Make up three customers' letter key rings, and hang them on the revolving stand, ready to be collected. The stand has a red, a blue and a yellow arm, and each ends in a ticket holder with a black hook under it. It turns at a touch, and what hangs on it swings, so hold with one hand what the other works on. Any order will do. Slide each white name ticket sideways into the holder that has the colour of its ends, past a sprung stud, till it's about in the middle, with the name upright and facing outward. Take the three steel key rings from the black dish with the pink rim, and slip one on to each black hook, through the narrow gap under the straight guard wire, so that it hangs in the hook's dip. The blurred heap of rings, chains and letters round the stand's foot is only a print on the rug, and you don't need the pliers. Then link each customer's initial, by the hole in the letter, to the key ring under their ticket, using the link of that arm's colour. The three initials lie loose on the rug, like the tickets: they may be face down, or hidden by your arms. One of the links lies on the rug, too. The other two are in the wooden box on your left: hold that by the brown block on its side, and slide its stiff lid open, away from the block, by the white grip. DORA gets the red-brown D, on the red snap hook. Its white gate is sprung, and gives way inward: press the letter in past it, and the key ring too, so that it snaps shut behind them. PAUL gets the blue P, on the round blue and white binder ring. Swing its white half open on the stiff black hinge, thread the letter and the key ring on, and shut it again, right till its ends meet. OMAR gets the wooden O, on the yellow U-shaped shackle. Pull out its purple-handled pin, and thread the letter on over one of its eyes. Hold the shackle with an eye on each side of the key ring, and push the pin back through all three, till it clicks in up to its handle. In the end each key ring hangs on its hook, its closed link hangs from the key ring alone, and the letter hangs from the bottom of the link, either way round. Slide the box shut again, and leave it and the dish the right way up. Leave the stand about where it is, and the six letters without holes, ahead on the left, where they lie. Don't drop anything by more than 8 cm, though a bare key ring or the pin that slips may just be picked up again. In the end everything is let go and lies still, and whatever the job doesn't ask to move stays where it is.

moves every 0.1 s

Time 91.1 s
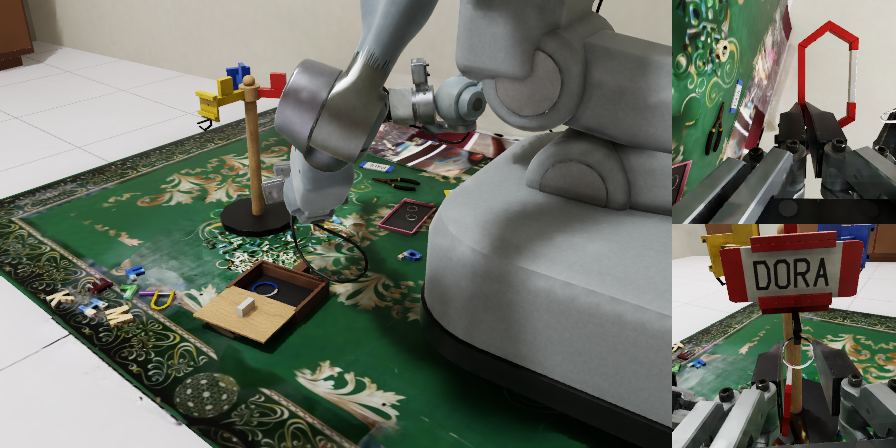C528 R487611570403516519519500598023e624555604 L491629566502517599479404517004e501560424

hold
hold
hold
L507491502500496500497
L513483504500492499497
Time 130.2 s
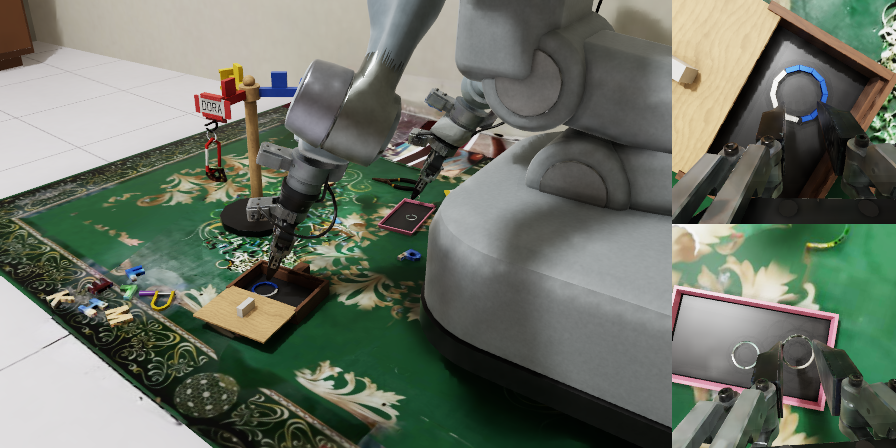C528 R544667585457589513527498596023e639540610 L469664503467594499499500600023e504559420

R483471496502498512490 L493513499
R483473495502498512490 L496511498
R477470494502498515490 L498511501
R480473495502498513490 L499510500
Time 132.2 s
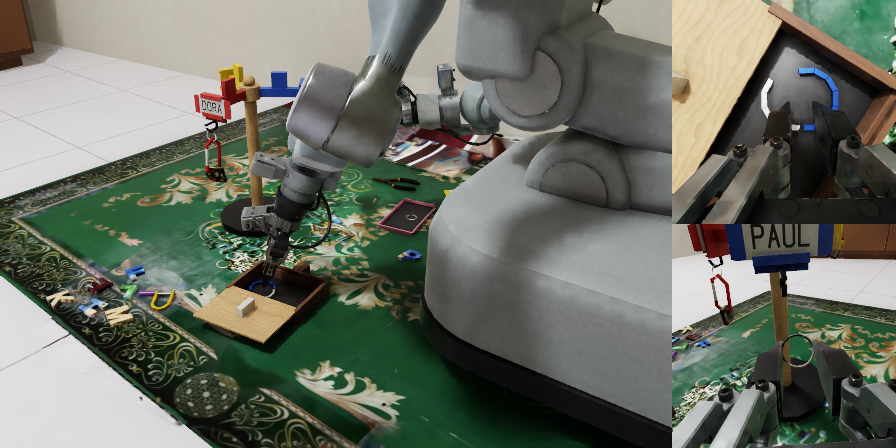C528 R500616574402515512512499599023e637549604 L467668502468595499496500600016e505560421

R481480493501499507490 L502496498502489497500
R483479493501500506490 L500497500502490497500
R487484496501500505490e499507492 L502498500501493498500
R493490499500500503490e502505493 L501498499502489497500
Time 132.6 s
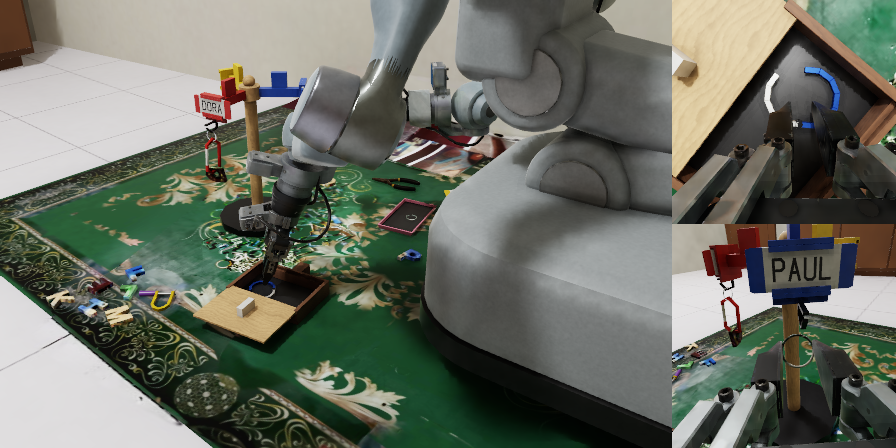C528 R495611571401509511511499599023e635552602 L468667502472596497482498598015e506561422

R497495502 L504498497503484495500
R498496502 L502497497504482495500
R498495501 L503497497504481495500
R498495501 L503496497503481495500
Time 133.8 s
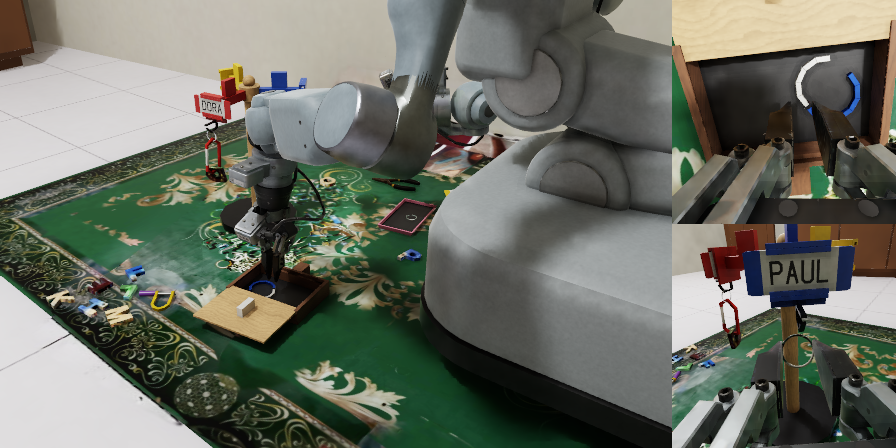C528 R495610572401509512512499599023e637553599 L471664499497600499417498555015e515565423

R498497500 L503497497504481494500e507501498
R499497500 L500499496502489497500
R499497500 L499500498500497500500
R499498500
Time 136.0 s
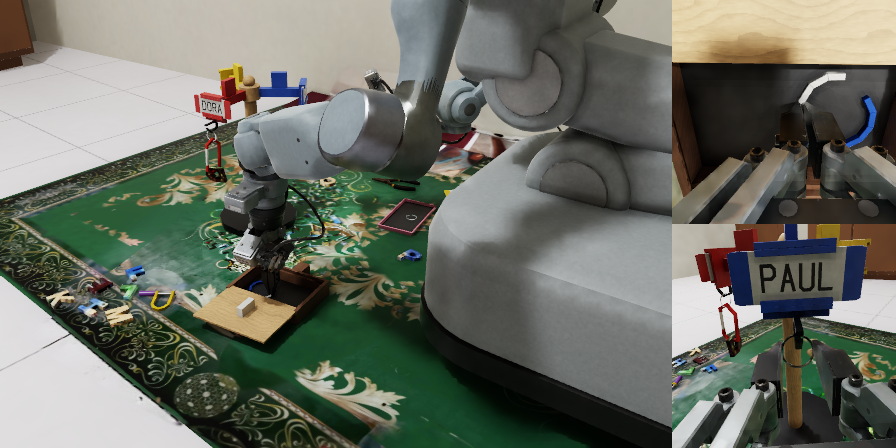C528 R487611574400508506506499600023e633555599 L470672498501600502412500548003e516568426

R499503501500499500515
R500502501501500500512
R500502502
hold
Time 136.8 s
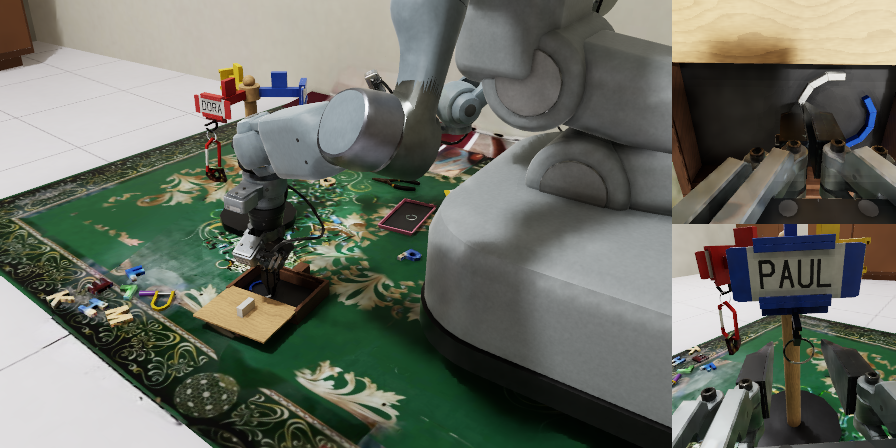C528 R488611574400508506506498600036e633555599 L470672498501600502412500548003e516568426

R513501499
R508501499
R507501499e508500495
R508501498e509500494
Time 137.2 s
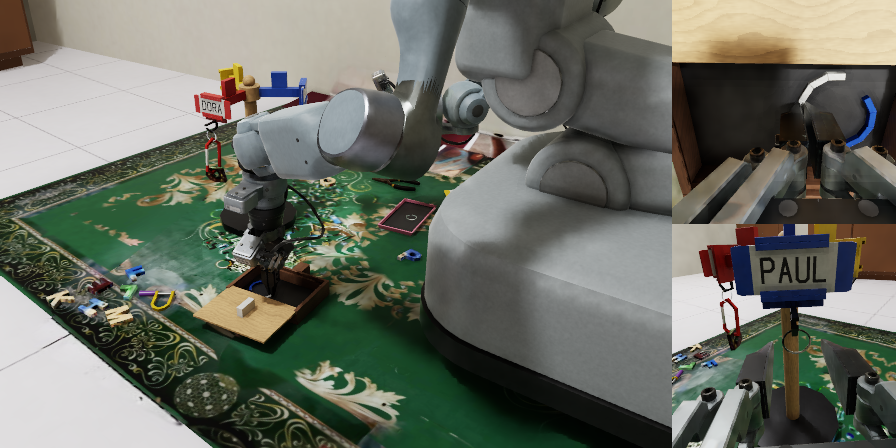C528 R492612574400508506506498600036e636554599 L470672498501600502412500548003e516568426

R508501499
R508500499
R508500500
R506500500
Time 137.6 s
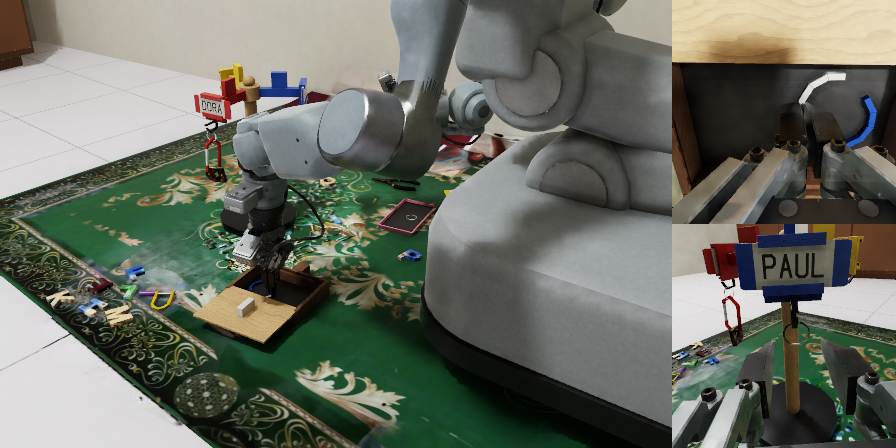C528 R494612574400508506506499600036e638553598 L470672498501600502412500548004e516568426

R503500500
Re504501496
Re504501496
hold
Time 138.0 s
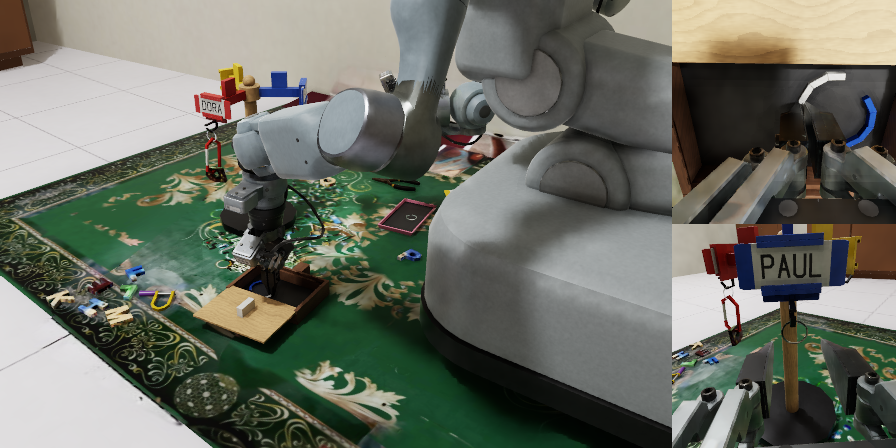C528 R495612574400508506506499600036e639553598 L470672498501600502412500548004e516568426

hold
hold
hold
R510509492501495496516
R519518484502491493516
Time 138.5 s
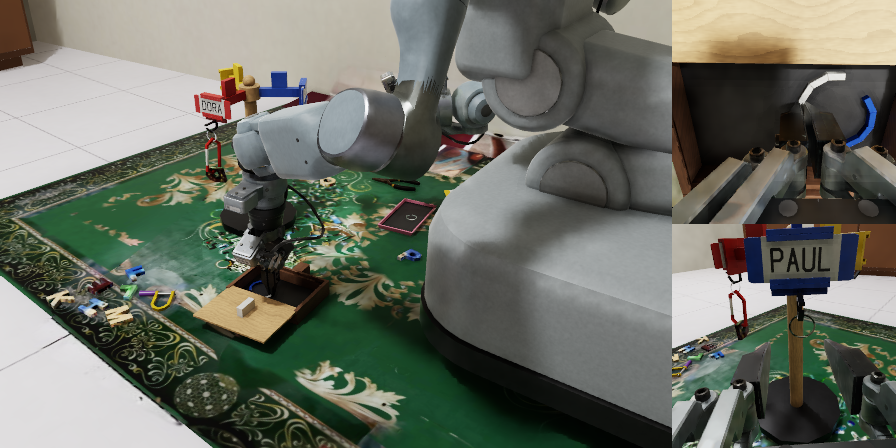C528 R497614572401511502501497600044e640551598 L470672498501600502412500548004e516568426

R522520486503491492512
R522519484503491492500
R524520482503490492500
R522518484503491493500
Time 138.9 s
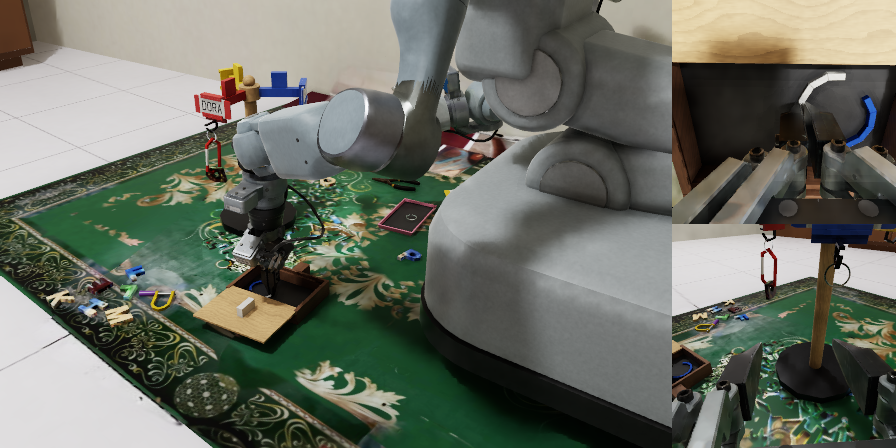C528 R506622565403522489487494599052e643546602 L470672498501600502412500548004e516568426

R522518485503491492500
R524520483503490491500
R521517485503492493500e506492503
R521517485503492493500e505494502
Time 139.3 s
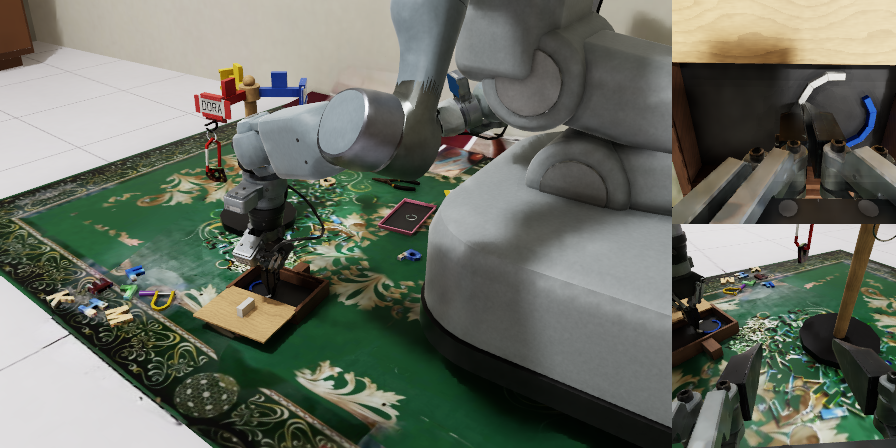C528 R515630558408533478474492596052e645543604 L470672498501600502412500548004e516568426

R524520484503491492500
R521518487503491493500
R521519485503491492500
R522521485503490491500
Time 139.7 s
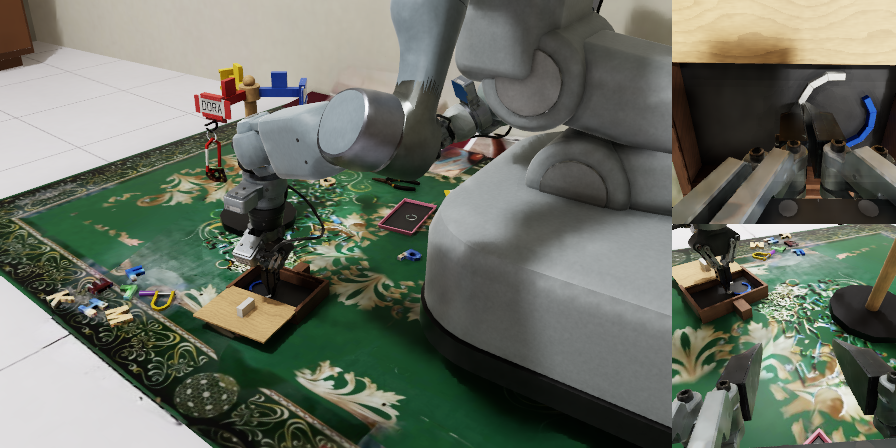C528 R524638552417545468460491591052e645540606 L470672498501600502412500548004e516568426

R521518486502491493500
R520519487503492493500
R523524486504491491500
R520521487503491493500
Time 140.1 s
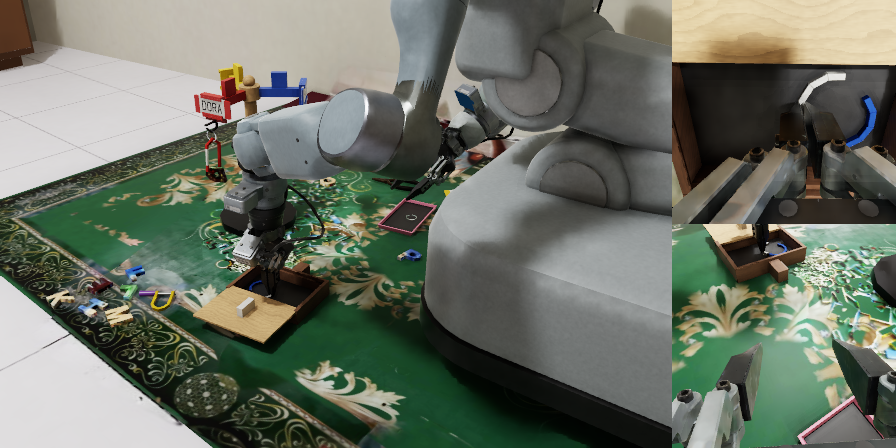C528 R533646546427555460448493585052e644540607 L470672498501600502412500548004e516568426

R518521488503491493500
R519524489503491492500
R517521489503492493500
R510513495502495496500
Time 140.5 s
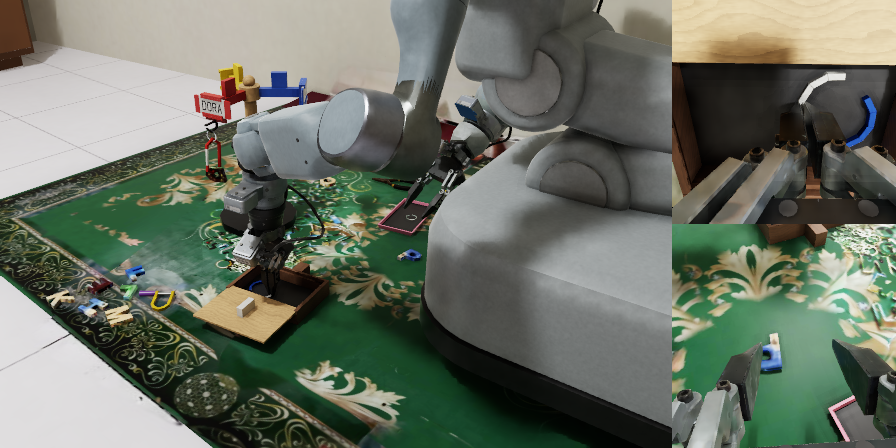C528 R540655541438563454438495578052e642541607 L470672498501600502412500548004e516568426

R507511495501496497500
R508513496502496496500
R508513495502496496500
R506510497501497497500
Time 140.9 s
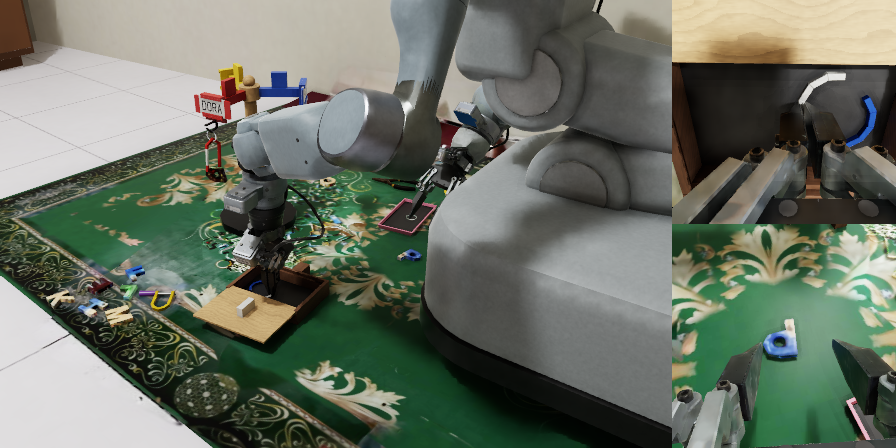C528 R543659539443567452433497575052e641543607 L470672498501600502412500548004e516568426

R505508498501497498500
R505508498501498498500
R504507498501498498500
R505507498501498498500
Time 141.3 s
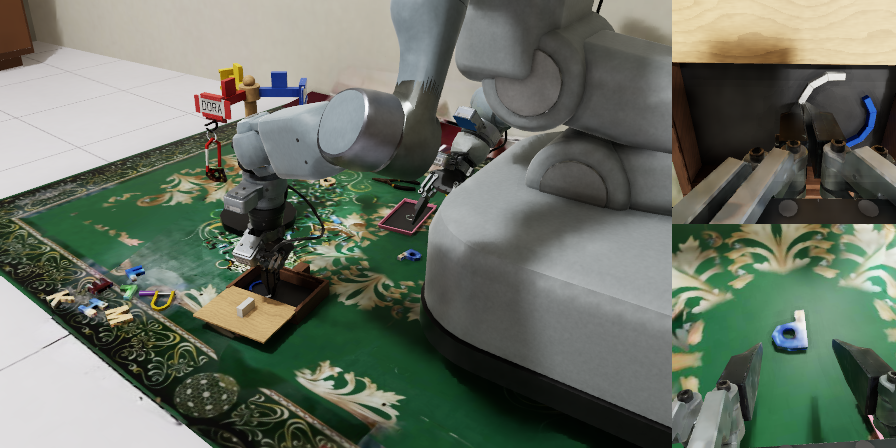C528 R545661538446569451431498573052e640544607 L470672498501600502412500548004e516568426

R504507499501498498500
R504505499
R501502500
hold
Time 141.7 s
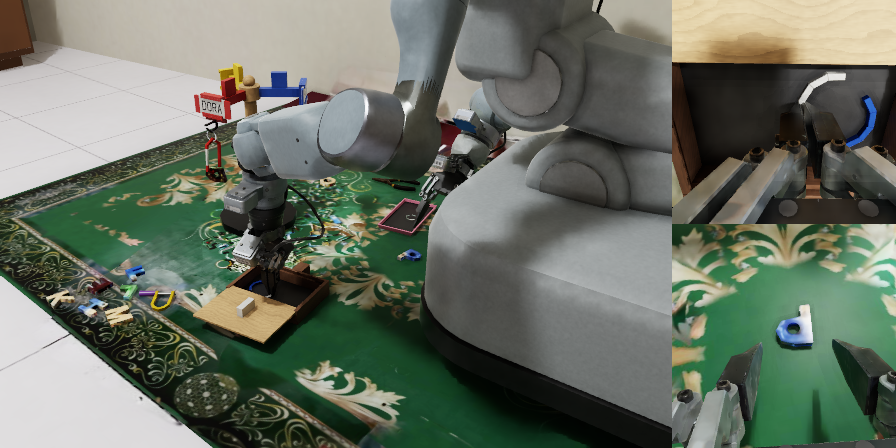C528 R546663537448570451430499571052e639545606 L470672498501600502412500548004e516568426

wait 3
R496509496
R492516491
R493513493
R494511496
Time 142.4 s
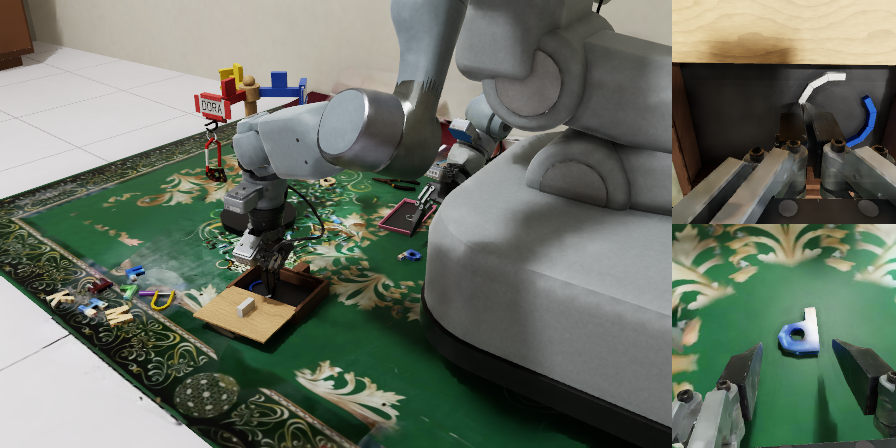C528 R543667534449570451430499571052e636549604 L470672498501600502412500548004e516568426

R494511496500501500500
R494510494
R496509496
R497508497
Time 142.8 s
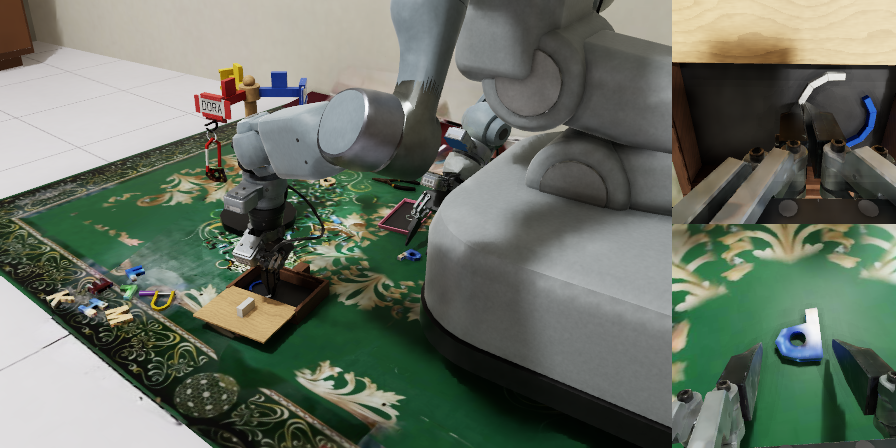C528 R541671532448570451430499572052e634552602 L470672498501600502412500548004e516568426

R497507498
R497507499
R497505499
R497504499
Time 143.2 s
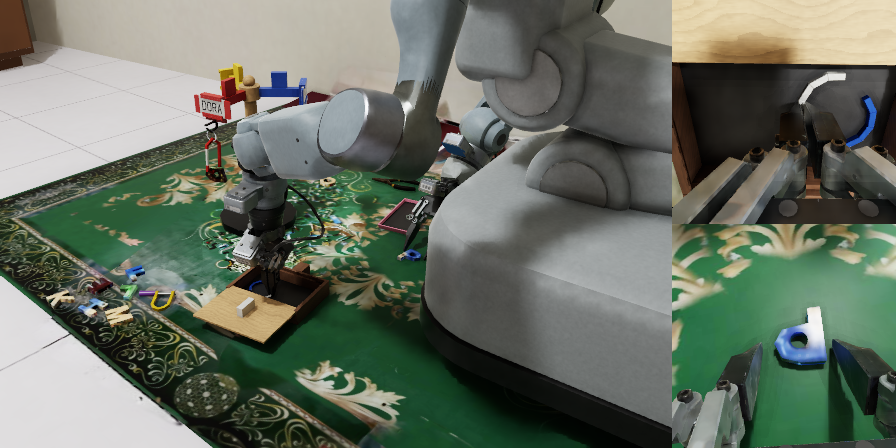C528 R540674531448570451430499572052e633554600 L470672498501600502412500548004e516568426

R497504499
R498503499500501500460
R500501500500501500460
R501501501500501500460
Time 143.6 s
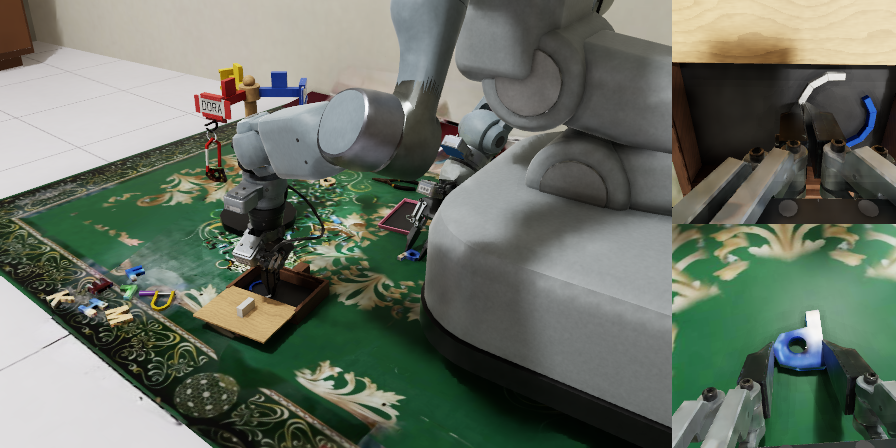C528 R539674531448570451431499572035e632555600 L470672498501600502412500548004e516568426

R501501501500500500466
R501501501500500500466
R502501501500500500466
R501501501
R501501501
R502501501
R502501501
R501501501
R501501501
R501501501
R502501501
R502501501
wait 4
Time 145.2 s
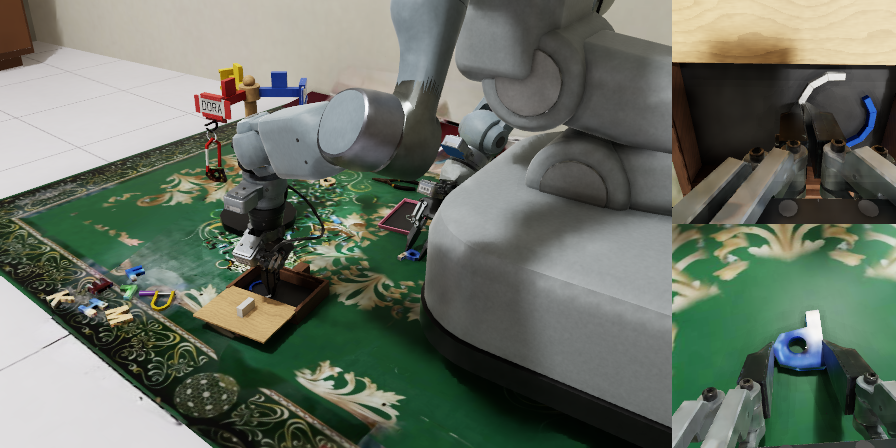C528 R539674531448570451431499572035e633554600 L470672498501600502412500548004e516567426

hold
R502488502 L500482500
R504474504 L500463500
R496467506497507499490 L499459507502505501498
R488468508495513497490 L501467511504509501498
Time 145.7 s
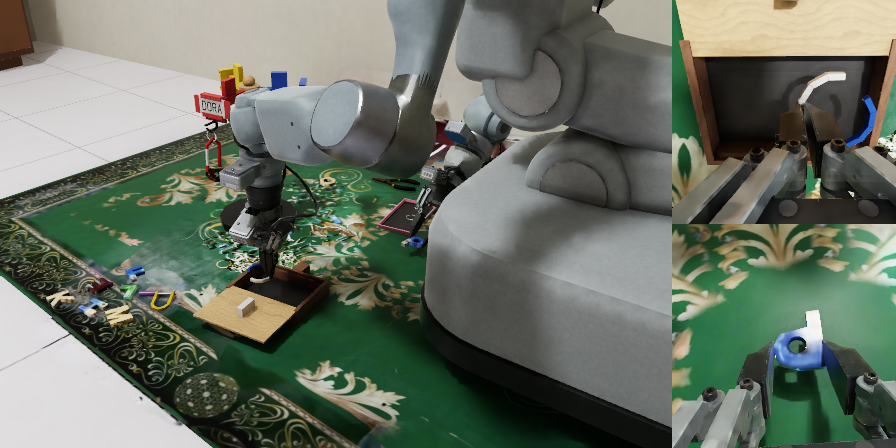C528 R541667534447571453436502577035e637550603 L470661498502600502414500551004e514564422

R486473512494516496490 L506479513506514501498
R484476514493517496490 L507487514507518501498
R483480517494517496490 L509492514507519500498e488488488
R482482519494517496490 L508492515507518500498e486487489
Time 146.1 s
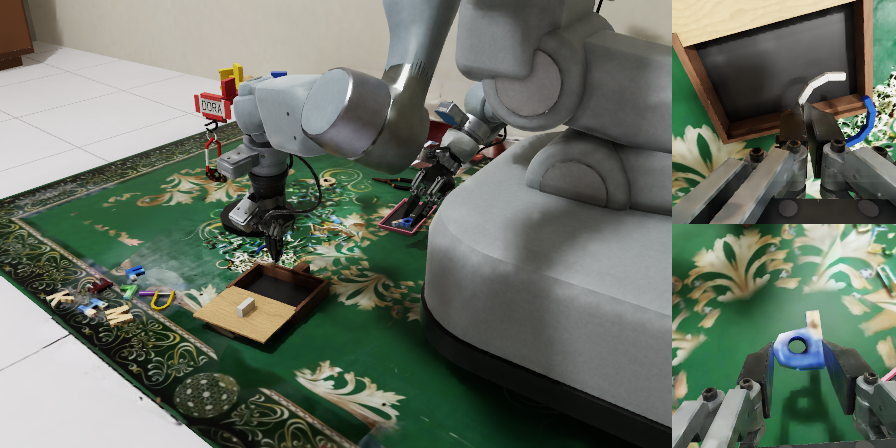C528 R536659541442571461457514589035e641546604 L473656503503599511429494570003e511560417

R482484521494518496490 L506492515507519501498
R482486522494518496490 L506492516507519502498
R482488521493517496490 L507493515507518502498
R481488522493517496490 L507493516508518503498
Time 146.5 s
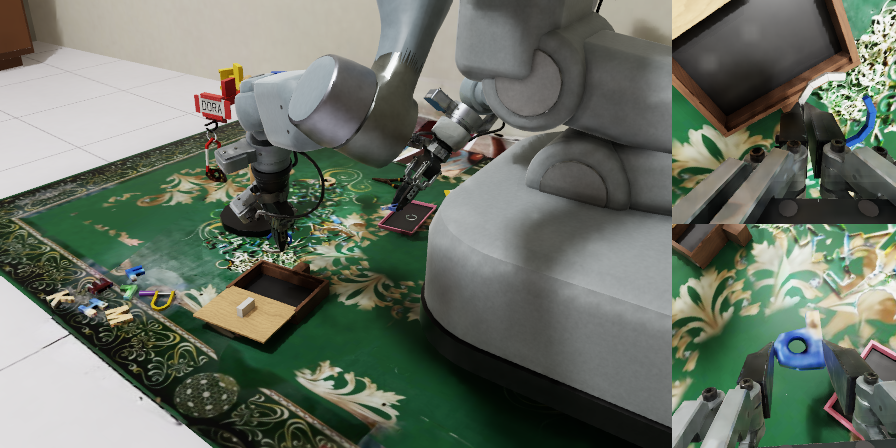C528 R530655550439573470483525595035e643546603 L475653509505598520450485585003e507557414

R481489524494517495490 L507493516508518503498
R480489523494517495490 L508494515507518503498
R479489522494518496490 L508495515507518503498
R480489521494518496490 L507494516508518504498
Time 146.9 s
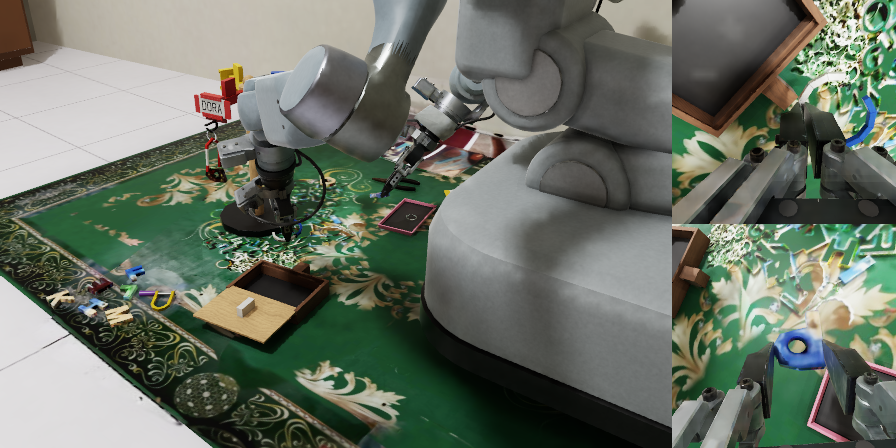C528 R523652560439576479510534594035e643547601 L478652515507595529475473593003e505554412

R473496513496511498490 L507495516508518505498
R465502507498505500490 L508495516508517505498
R475502505 L508495516508517505498
R489499505 L508496515508518506498
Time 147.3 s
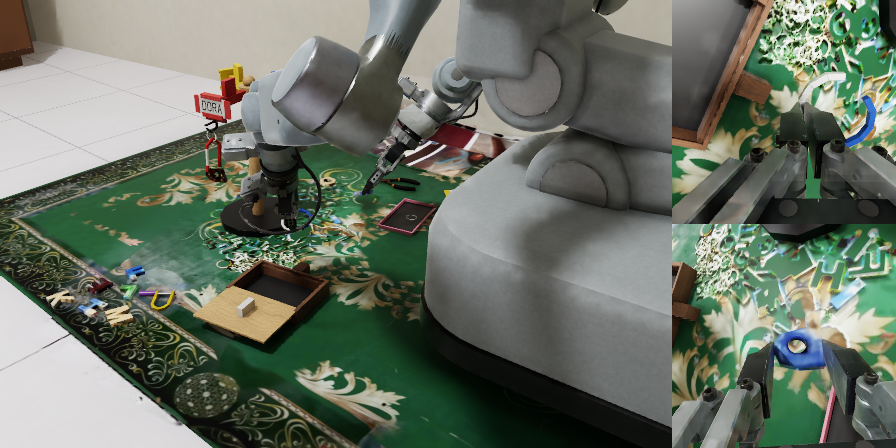C528 R515653563438576481517536592035e639552599 L481650521508592539501461592003e503551411

R497498502 L508496516508517506498
R497497500 L508497515508516506498
R497497500 L507497515508516507498e487491500
R497497500 L508498514508516508498e484489501
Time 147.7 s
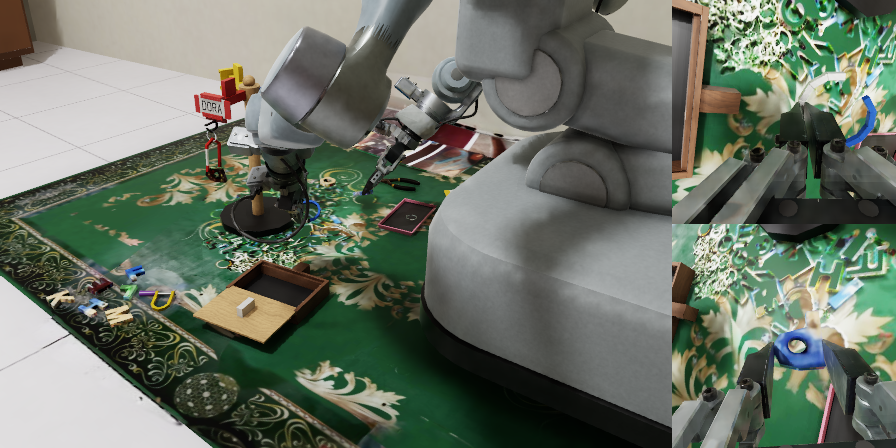C528 R515653563438577482518536592035e639552599 L483649527509588547527452583003e500549411

R497498500 L508498514508517508498
R497498500 L510498515508517507498
R498498500 L508498515508516508498
R498498500 L507499514508515509498e487494505
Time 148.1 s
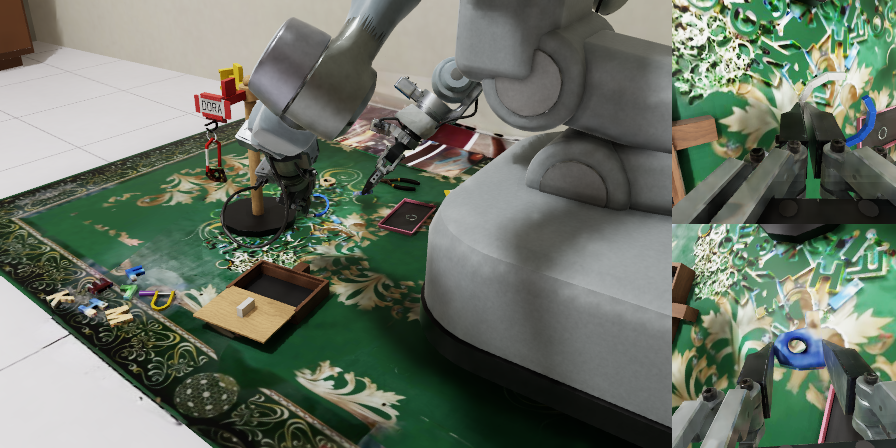C528 R515653563438577482518536592035e639552599 L486648532511583554549448570003e497548411

R498498500 L508499514508514509498e486493505
R498498500 L508499514508515510498
R498498500 L509499515508515510498
R498499500 L508499516508514509498
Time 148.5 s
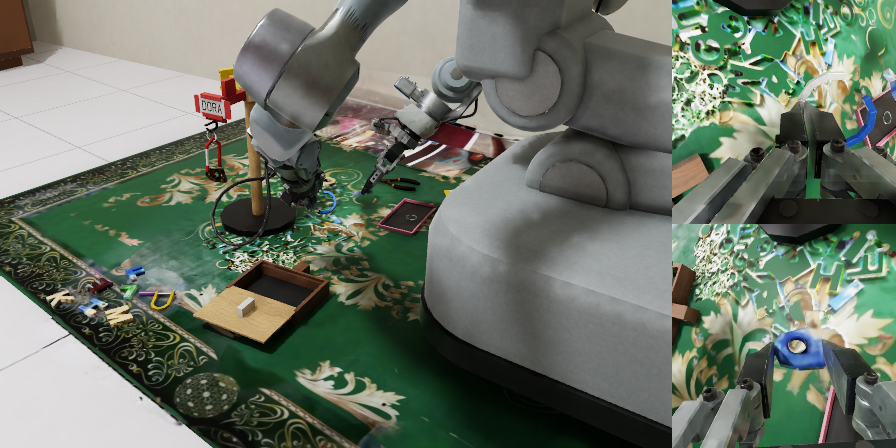C528 R514653563438576482518536592035e639552599 L489648538512577562571450549003e492546414

L509499517509514510498
L508500516509513511498
L509501515509513511498
L509500516509513511498
